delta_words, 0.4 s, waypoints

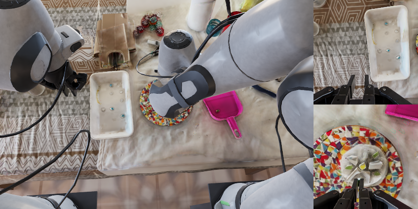R 60 816 381, 0 100 0, 55 -1 -84, 6. L -244 657 334, -1 100 0, 100 1 1, 21. Camera 863, 2 91 41, 100 -2 0

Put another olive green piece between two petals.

R right 1 up 3 tipaway 0 close 6 L right 0 open 1
